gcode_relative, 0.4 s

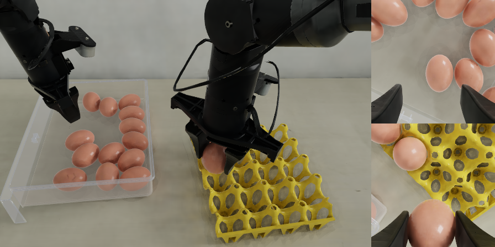R 322 -49 124, 6 5 -100, -60 -80 -7, 42. L 459 218 117, 12 -11 -99, -83 -55 -4, 55. Camera 14 3 457, 75 -1 -66, -1 -100 1

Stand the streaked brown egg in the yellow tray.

T1 G91 G1 X3.4 Y-2.3 Z-1.9 A-0.1 B0.1 C0.0 S36.7
T2 G91 G1 X-0.5 Y-0.9 Z-6.0 A0.2 B1.0 C0.0 S55.0
